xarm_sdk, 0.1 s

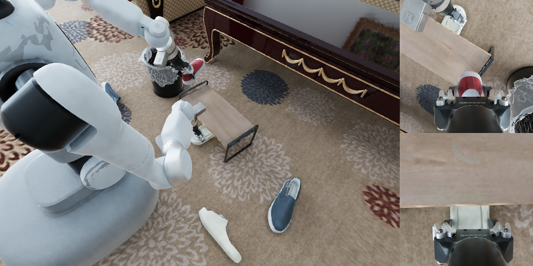R 463 -45 28, 29 -2 -96, -12 -99 -1, 78. L 545 129 284, 43 -8 -90, -38 89 -26, 60. Camera 11 -527 1003, 39 42 -82, 74 -68 1
right.set_servo_cartesian([462.6, -44.8, 28.1, -179.3, -17.0, -6.8])
right.set_gripper_position(656)
left.set_servo_cartesian([545.4, 128.7, 283.5, -164.1, 20.5, -151.2])
left.set_gripper_position(508)

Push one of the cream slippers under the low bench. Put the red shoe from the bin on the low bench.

right.set_servo_cartesian([468.6, -45.3, 23.0, -179.5, -17.1, -6.7])
right.set_gripper_position(319)
left.set_servo_cartesian([545.5, 129.4, 282.9, -164.3, 20.5, -151.2])
left.set_gripper_position(166)
